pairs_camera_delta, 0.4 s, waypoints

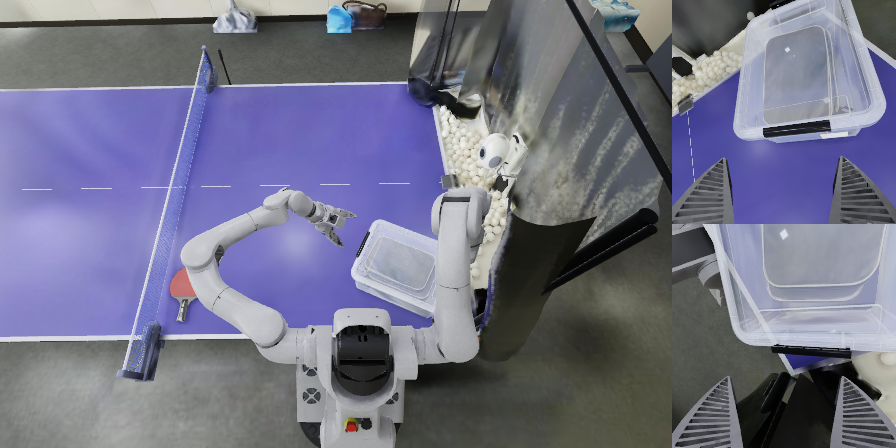R 468 197 1300, 10 79 60, 48 -57 67, 118. L 46 27 1400, 56 31 76, -39 92 -9, 119. Camera 1517, -2 -47 -88

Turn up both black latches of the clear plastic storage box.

done
